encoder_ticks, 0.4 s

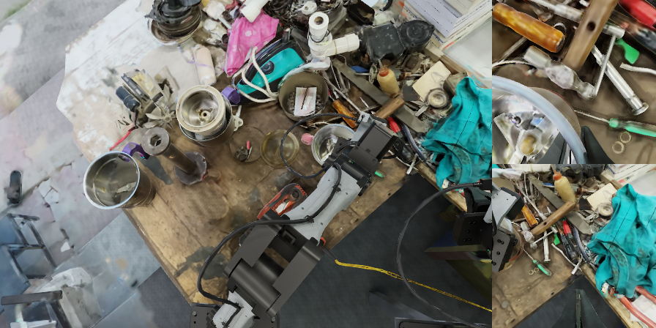R joints 2 49 45 -36 -3 -3, 282 -211 295, 77 9 -63, 11 -99 0, 0. L joints -38 123 81 -19 -12 -13, 418 -51 97, 50 -13 -86, -36 -93 -7, 9. Camera 165 67 937, 25 17 -95, 5 -99 -17
2070,2603,2564,1643,2010,2019,0,1616,3446,2970,1832,1914,1905,9

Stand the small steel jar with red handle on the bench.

2070,2603,2564,1643,2010,2019,0,1611,3454,2942,1835,1897,1889,35
